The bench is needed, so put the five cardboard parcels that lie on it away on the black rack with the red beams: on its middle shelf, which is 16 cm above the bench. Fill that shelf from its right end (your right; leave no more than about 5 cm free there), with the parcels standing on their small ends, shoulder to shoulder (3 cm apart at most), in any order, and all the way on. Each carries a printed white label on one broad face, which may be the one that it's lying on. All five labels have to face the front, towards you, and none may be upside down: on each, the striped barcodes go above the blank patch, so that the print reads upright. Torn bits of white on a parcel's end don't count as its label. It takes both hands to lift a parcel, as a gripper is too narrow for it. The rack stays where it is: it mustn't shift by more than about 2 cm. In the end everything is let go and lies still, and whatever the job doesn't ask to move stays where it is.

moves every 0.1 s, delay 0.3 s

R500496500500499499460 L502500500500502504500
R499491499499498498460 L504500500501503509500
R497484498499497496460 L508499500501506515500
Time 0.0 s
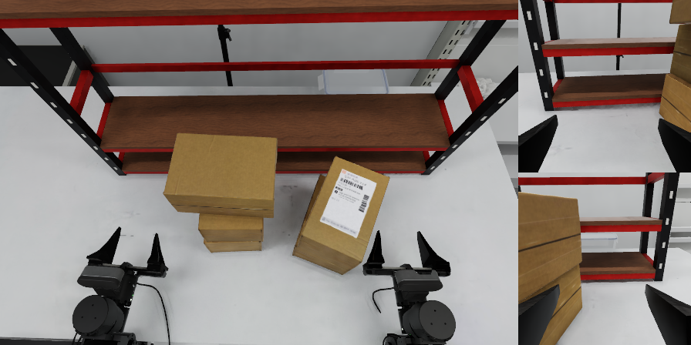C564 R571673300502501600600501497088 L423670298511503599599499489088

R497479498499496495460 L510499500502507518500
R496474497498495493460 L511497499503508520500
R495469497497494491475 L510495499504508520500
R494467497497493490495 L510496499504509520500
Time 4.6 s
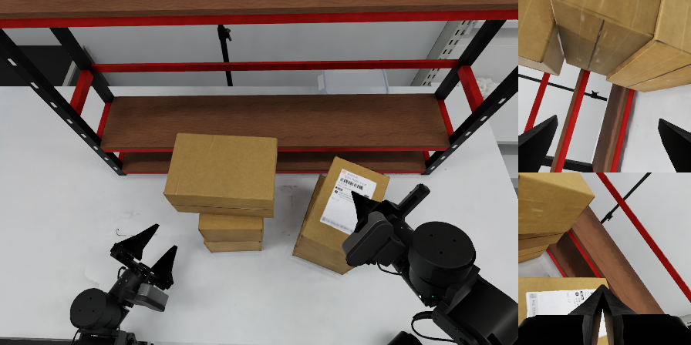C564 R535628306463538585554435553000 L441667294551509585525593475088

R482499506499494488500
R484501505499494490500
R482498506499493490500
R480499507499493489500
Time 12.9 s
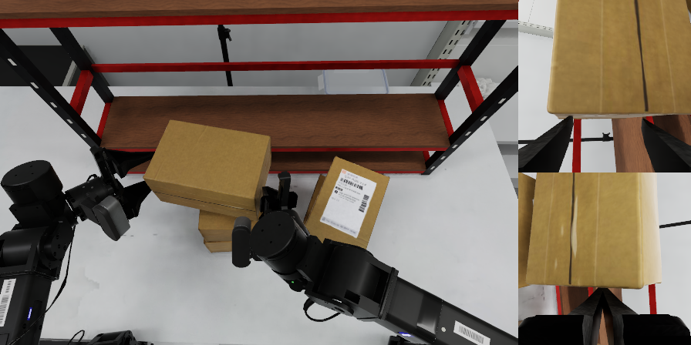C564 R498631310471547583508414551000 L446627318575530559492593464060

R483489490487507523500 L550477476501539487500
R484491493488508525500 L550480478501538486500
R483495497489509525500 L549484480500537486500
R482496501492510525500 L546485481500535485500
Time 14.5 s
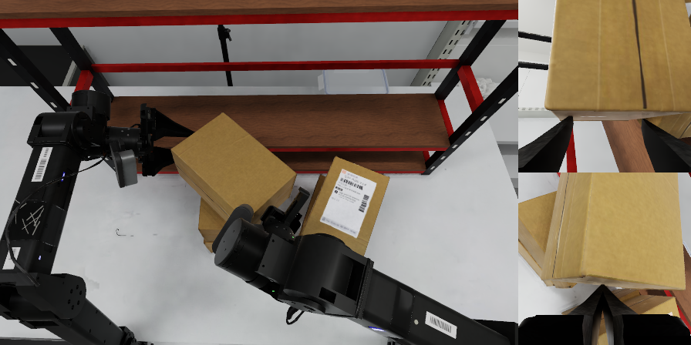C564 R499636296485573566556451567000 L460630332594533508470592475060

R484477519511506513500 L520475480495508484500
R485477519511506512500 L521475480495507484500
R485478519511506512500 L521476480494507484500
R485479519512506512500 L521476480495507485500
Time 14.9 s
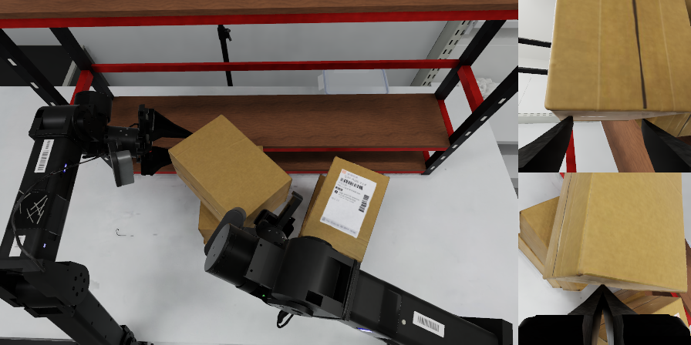C564 R496637295486574566557451567000 L459631332595532505470593477060

R484478519512505512500 L520476480495507485500
R484478520512505512500 L520476480495508485500
R484478519512505512500 L521476480494508485500
R484478519512505512500 L521476480494507485500
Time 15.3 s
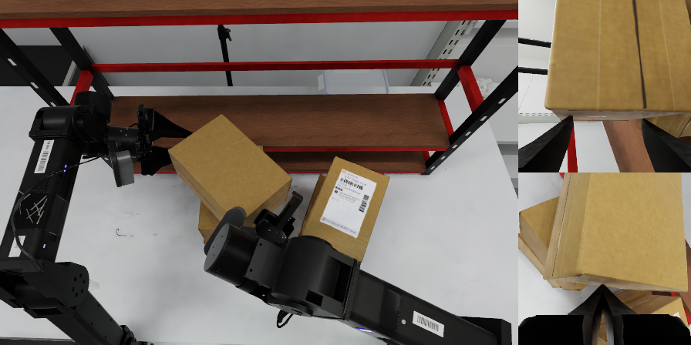C564 R497637295486574566557452567000 L459631332595531505471593477060

R484479519512505512500 L521477480494507485500
R484478519512505512500 L521477480494507485500
R485478519511505512500 L521477480494507485500
R485478519511505512500 L521477480494507485500
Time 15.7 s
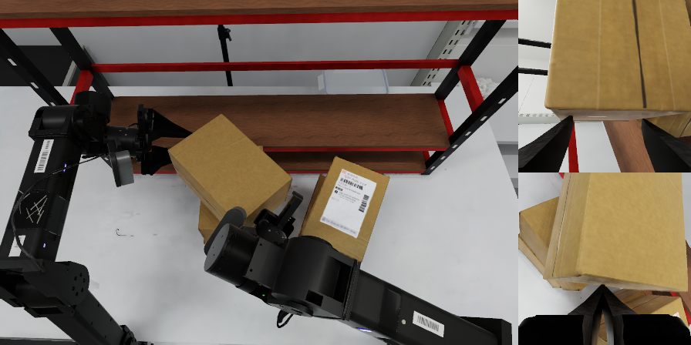C564 R497637295486574566557452566000 L459631332595531505471593478060

R484479519511505512500 L521476480494508485500
R484479519511505512500 L521476480494508485500
R484479519511505512500 L521477480494507485500
R484478519511505512500 L521477480494507485500
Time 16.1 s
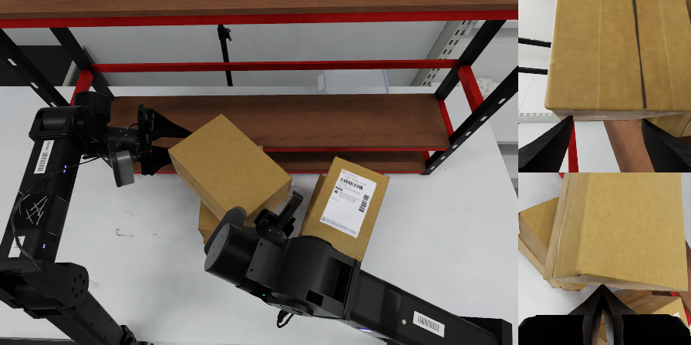C564 R497637295486574566557452566000 L459631332595531505471593478060

R484478519512505512500 L521477480494507486500
R484479519512505512500 L520476479494507486500
R484478519511505512500 L520476480494507486500
R484478519511505512500 L521476480494508486500
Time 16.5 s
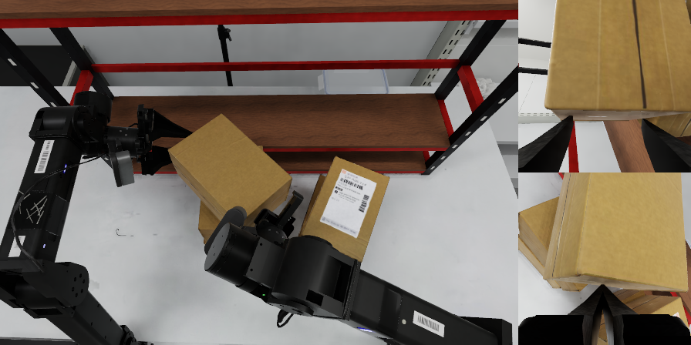C564 R497637295486574566557452566000 L459631332595530505472593478060

R484479519511505512500 L521476479494508486500
R484479519511505512500 L521478479493507486500
R484479519511505512500 L520479480493507486500
R484479519511505512500 L520478480493507486500
R484479519512505512500 L521478479493507486500
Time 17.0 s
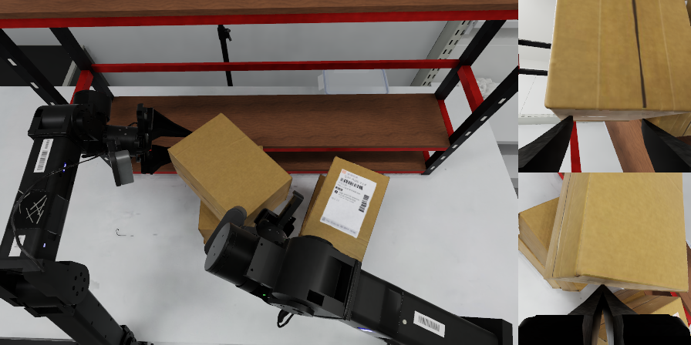C564 R497637295486574566557452566000 L459630332595530505471593478060

R484479519511505512500 L521478480493507486500
R484479519511505512500 L521478480493507486500
R484479519511505512500 L521478480493507486500
R484479519511505512500 L521478480493507486500
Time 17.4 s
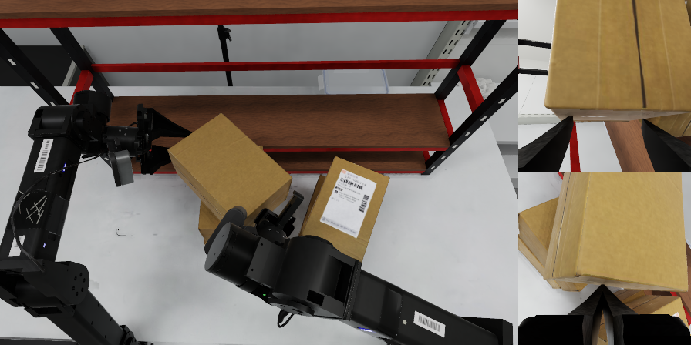C564 R497637295486574566557452566000 L459630332595530505471593478060

R485484518511505511500 L520484481493507486500
R485489517511505511500 L519489482494506487500
R487494515509504509500 L516496485494505490500
R489498512507503507500 L513501489494504493500
R494498508505502504500 L507502493494503495500
R500497505504502501500 L502502498496502497500
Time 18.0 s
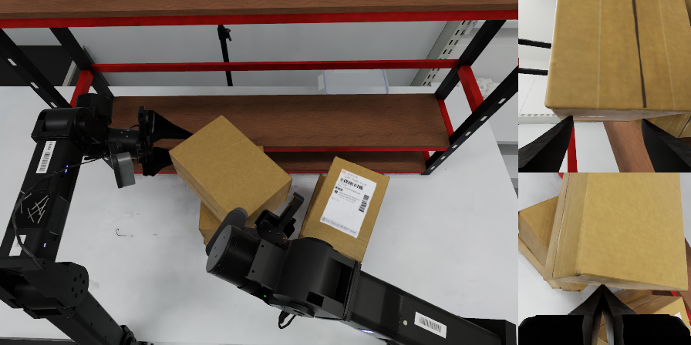C564 R497638295485573567558452566000 L459632332595529505472594478060

R506495499503502500500 L496498503497501498500
R513493494503502499500 L490495509
R514490494504496498500 L487496504497496498460
R511489497505491497500 L486498496495492498460
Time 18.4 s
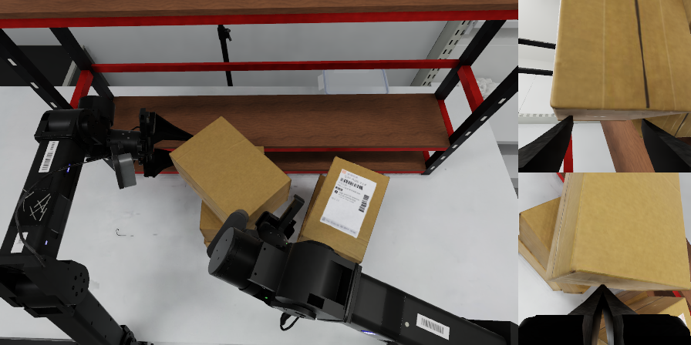C564 R497639296485572567559452565000 L459634332596529504473593477060

R508484502508487497500 L484493490495487498460
R506482503509484496500 L481492489493483498475
R505481504509482496500 L481493488492481498490
R504482504509481496500 L482494486491480498500
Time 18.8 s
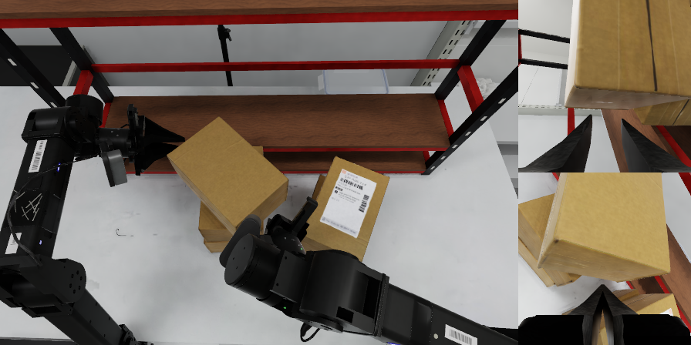C564 R501635294481568570555448565000 L453631333595528510475593474018

R502483506509480496500 L489493484490480497500
R500483507510480496500 L494493482490480496500
R499485508510480497500 L502493481490480496500
R499485509510480497500 L507493480490479496500
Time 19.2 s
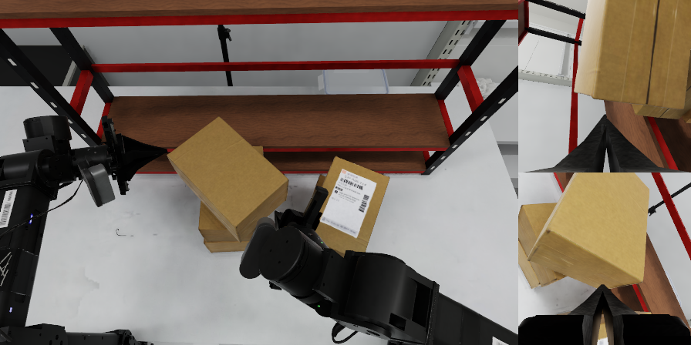C564 R503627296467561572540440569000 L447627326591528531485591462000

R498486510509479497500 L512493479490479495500
R497487510510479496500 L514493478491479495500
R496490511510479496500 L516494478490479495500
R497490511510479497500 L516495479490479495500
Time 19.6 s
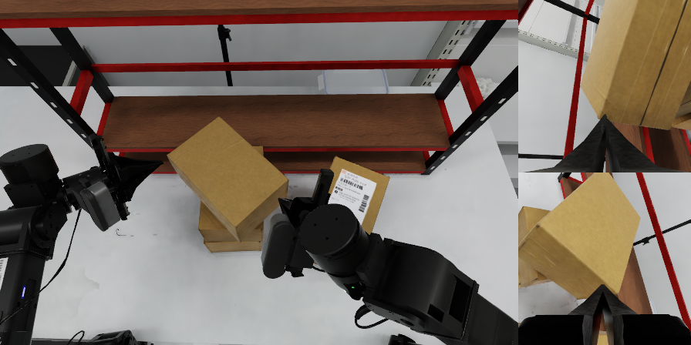C564 R504622300454555570525432569000 L448624318583529548497588453000

R497491512510479497500 L515497481490480495500
R497491512510479497500 L513499482491481496500
R497492513510479497500 L512499484492483497500
R497492513510479498500 L510497486493484497500
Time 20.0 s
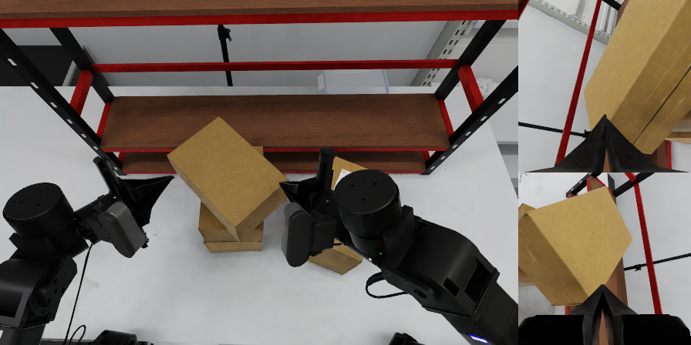C564 R504618305440549563507425565000 L455619308571529564513584447000

R497493513510479498500 L510496486494484497500
R497494513510479498500 L510496486494484497500
R498495512510480498500 L510495486495485497500
R499497510508481498500 L509496488495486498500
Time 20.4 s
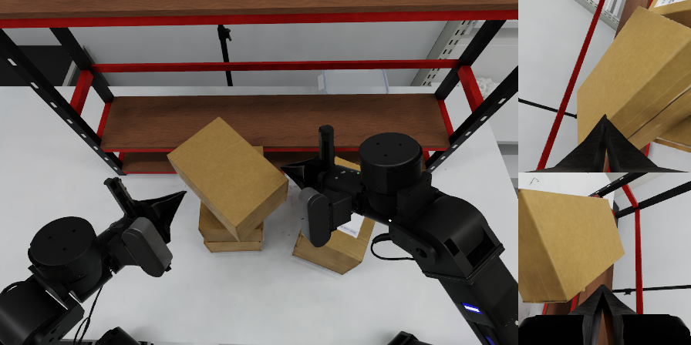C564 R504615313426544551489417555000 L463617299558534574528577443000

R499499506506485498500 L505497491496488498500
R498501503504489498500 L504498493497490498500
R498500502503491498500 L504497493498492498500
R499501502502492499500 L504497494498493499500
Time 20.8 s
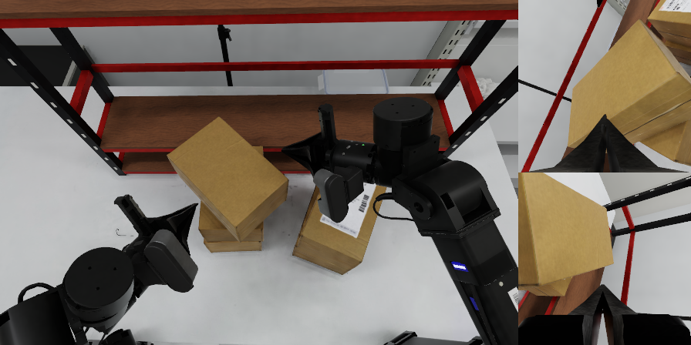C564 R504612319417540539477412542000 L468615293547538580539573443000

R500502501502493499500 L503498495499494499500
R499501501501494499500 L503498496499495499500
R499500501501494499500 L503498496499495499500
R499502501501494499500 L503497495499495499500
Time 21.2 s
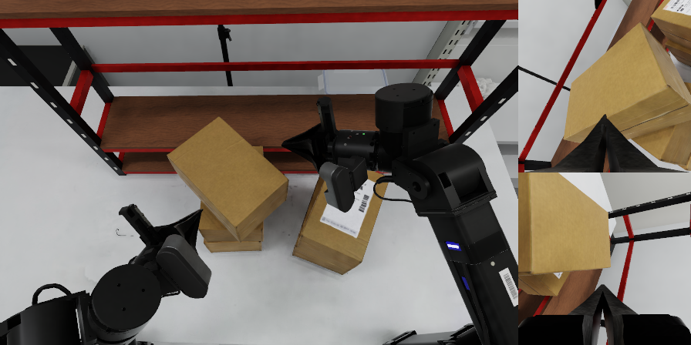C564 R504612321415540534473411536000 L470614290541540582544570444000

R500503500501495499500 L502498496499496499500
R499502498500496500500 L500499499500497499500
R499502497
R499502497
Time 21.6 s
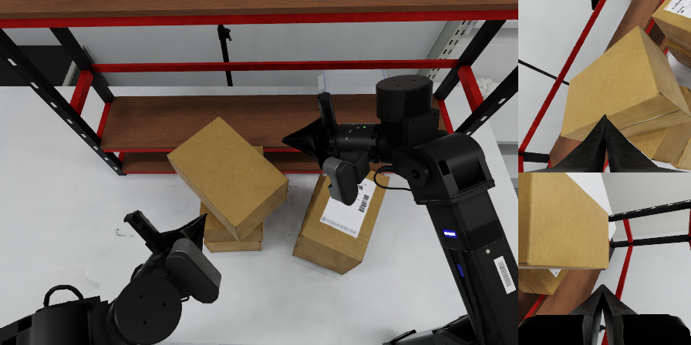C564 R504612323413539530470410531000 L473614288536541584548569445000

R499502498
R499502498
R499502498
hold
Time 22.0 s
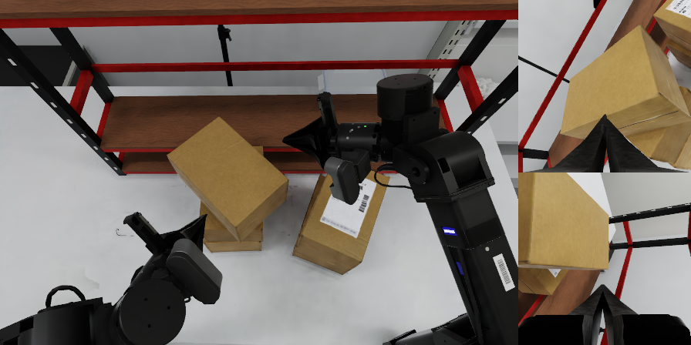C564 R504612322412539528470410530000 L472613288535541584549568446000

hold
hold
hold
hold
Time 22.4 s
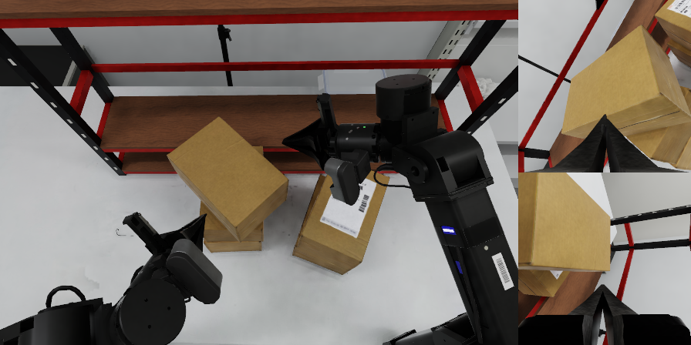C564 R504612322412539527469410531000 L472613288535541584549569446000

R499510501498500498500 L500508501503500503500
R499520501496500496500 L500516501505500506500
R499533501494501494500 L501524503508501509500
R499540500493502492500 L501528504511501510500
R499526501496502494500 L501517503508501507500
R498524500497501495500 L503516505509501507500
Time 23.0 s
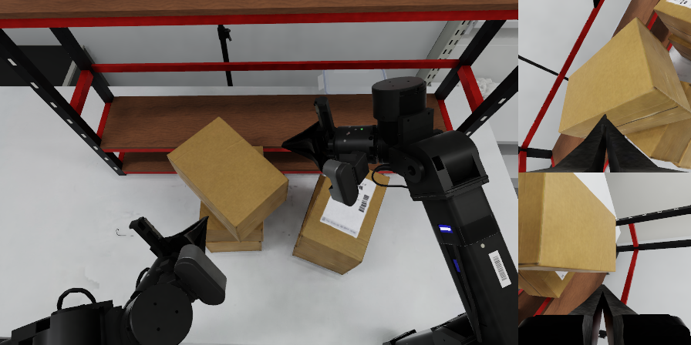C564 R504615322413541526468411532000 L473617288533540586547572448000

R496531498496501494500 L504523507510501508500
R496529498496502494500 L504522506508501508500
R495525497497502495500 L505517506508501506500
R495525496496502495500 L504518507509500506500
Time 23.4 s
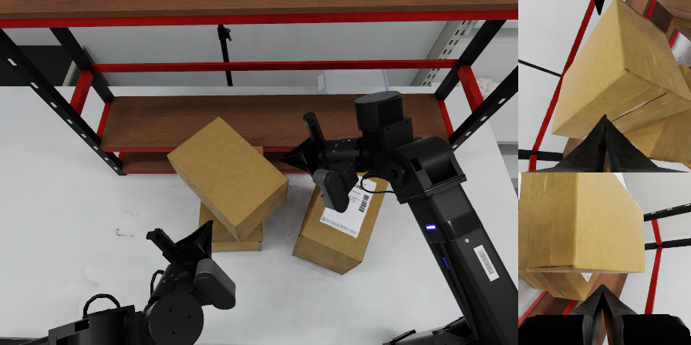C564 R503629321417551522461418541000 L473628290530533590537583458000

R489516490496499498500 L508512507505501504500
R486504484496496502500 L512501507502502500500
R481494474495491506500 L515496504500505497500
R476490464493486509500 L517495501499507496500
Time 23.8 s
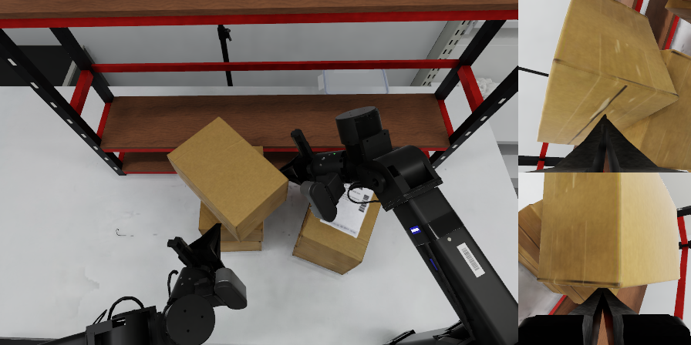C564 R501638319420557520456422545000 L475637291528527592529589465000

R475480464494485511500 L515486501500506496500
R474470464496485513500 L514476501501505497500
R476456462498484515500 L515464499503503499500
R477448458500483517500 L516457497504502500500
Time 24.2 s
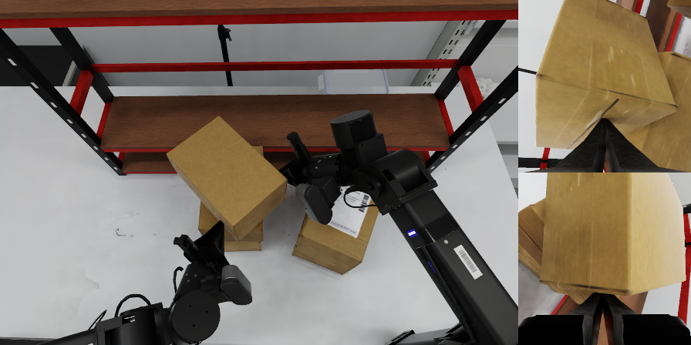C564 R500640319421558521455423546000 L476638293527526593528590467000

R481443453502483518500 L519454493505501503500
R484441449502483518500 L521455491505500506500
R478443455504482519500 L516461498506500508500
R472448461505481519500 L510467505506501509500
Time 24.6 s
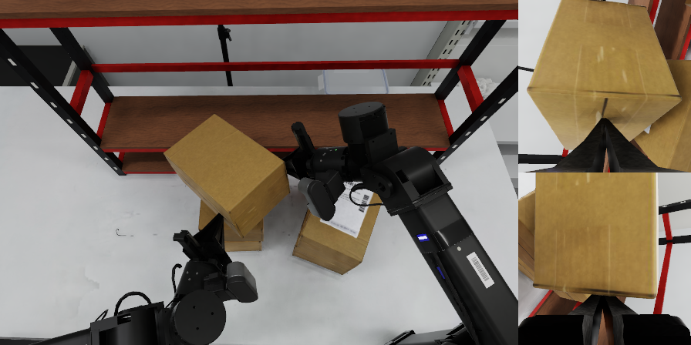C564 R501631320420554527459419541000 L477628293523523594524593471000

R459460471504480518500 L501477516506502509500
R451468479503479516500 L497484524506504507500
R454476477501479513500 L503492520504507504500
R455483478501480512500 L508497521503511505500
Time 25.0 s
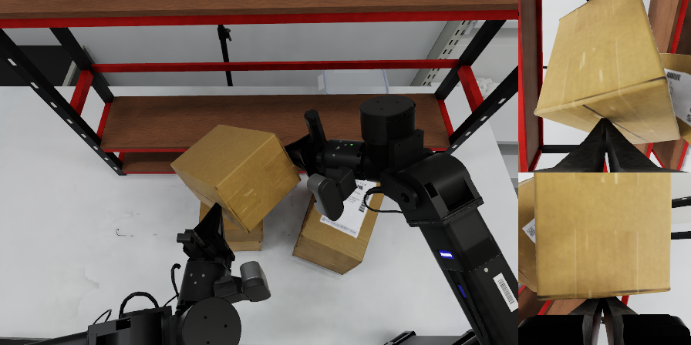C564 R501615320417542537469410532000 L478612293511515598512598484000

R452487482502480512500 L508501525504513506500
R454488479501480511500 L512502521503514505500
R455493478501481509500 L515506520503515507500
R453497480501481509500 L515510523504516508500
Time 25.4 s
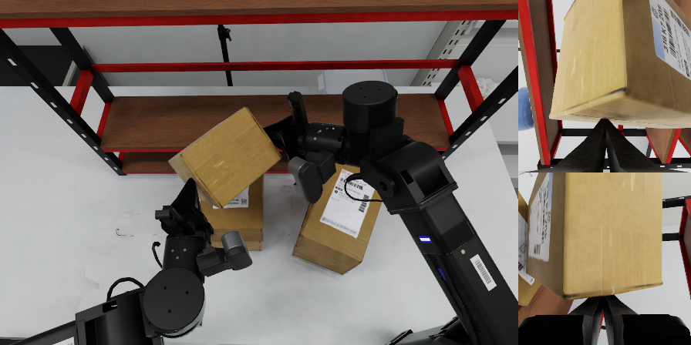C564 R492610327414532539476406524000 L468607301500508600507599492000

R459485473502480509500 L521499516503516506500
R469472463501480508500 L530488506502518504500
R488465461500484506500 L546480507501524502500
R502460464502488507500 L557474512501528500500
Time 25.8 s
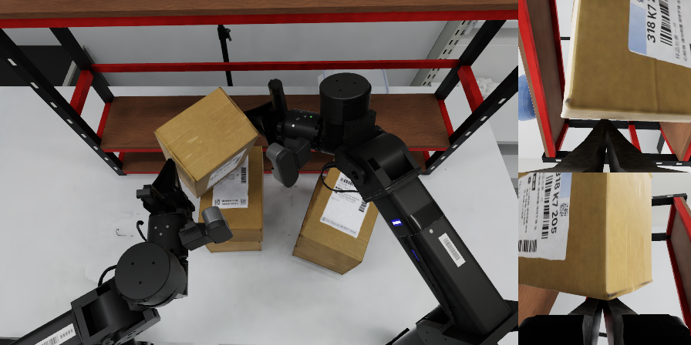C564 R484609335412524541482403518000 L460607309494502600504600498000

R511465469502490508500 L567479516501532500500
R512470472502491508500 L571487516501534501500
R510472474502491507500 L571490515501533501500
R509477476501491507500 L571494514501534501500
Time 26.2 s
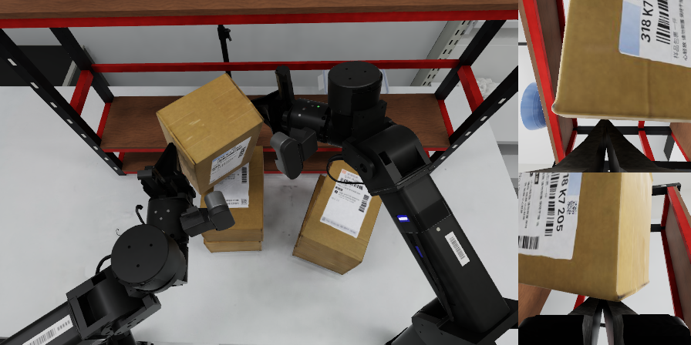C564 R490603337415524546483403519000 L463600313498501600502600499000

R509480478502491507500 L572496514502535500500
R509482480502491507500 L573497513502535499500
R494482476503487507500 L561497504502530499500
R492484478503487507500 L561498502502530499500
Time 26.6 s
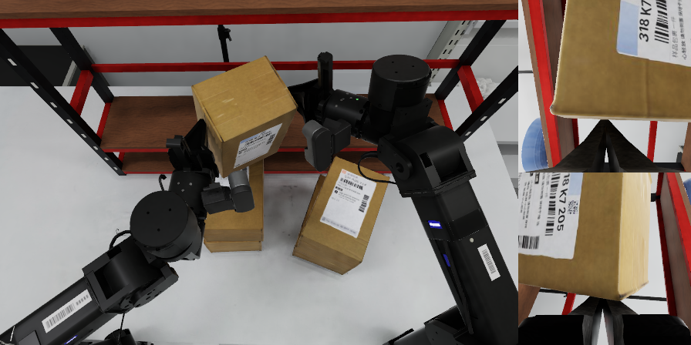C564 R505600341422524558486403521000 L475597321514502599500600498000

R496486481503488507500 L567497505503532498500
R503487485503490507500 L573497507503534498500
R490485480503486507500 L562498499502530498500
R487486482503485507500 L561498496503530498500
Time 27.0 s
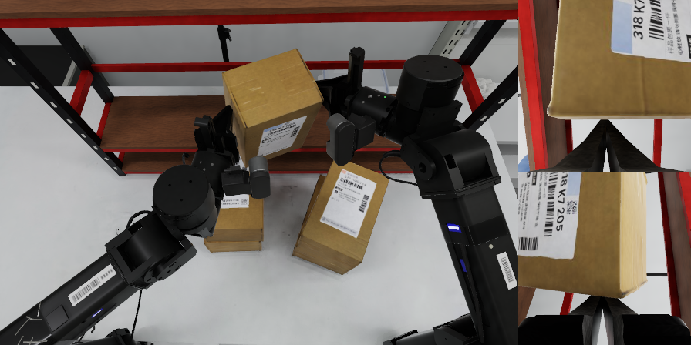C564 R517601344430525567488404524000 L485598329526502597499600498000

R491489486503486507500 L566498499504531498500
R497492490502488507500 L572502502504533498500
R483488484503484507500 L560499494503529498500
R481488485503483507500 L558498492503528498500
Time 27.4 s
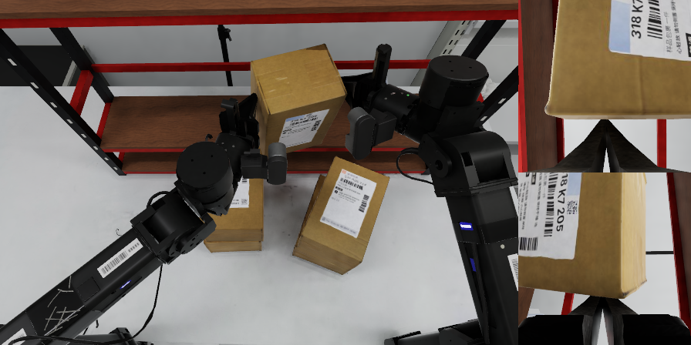C564 R529603349437526573490404526000 L495600336536502593499600498000

R484491489503484507500 L562498495504529497500
R489496494501485507500 L569504498504531498500
R478493489502482507500 L558502490503528498500
R477489489502481507500 L558497487503527498500
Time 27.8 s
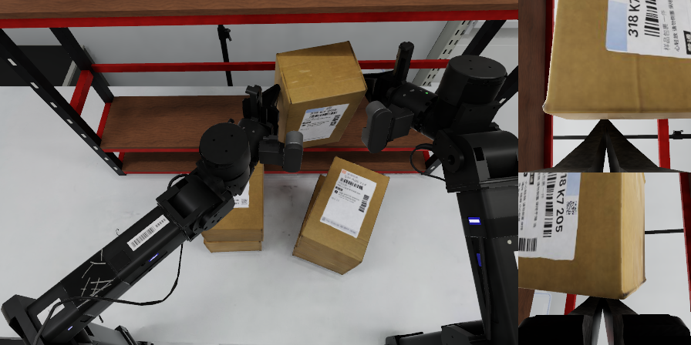C564 R539606353445528578493405529000 L505603344546502589499600498000

R481487492501481508500 L564493489504528497500
R486490496500482508500 L570497492504529498500
R475488490501480507500 L558500485502527499500
R471485488502479508500 L555500481502526499500
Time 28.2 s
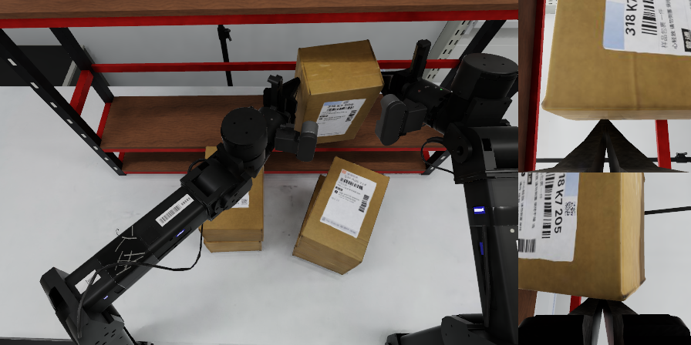C564 R548609357451531581494406532000 L512607350552502585499600498000

R470483488503479508500 L556496481503525498500
R472484489503479508500 L558499481503525498500
R469485489502479508500 L555503479502525500500
R461482486504478508500 L548501474501524500500
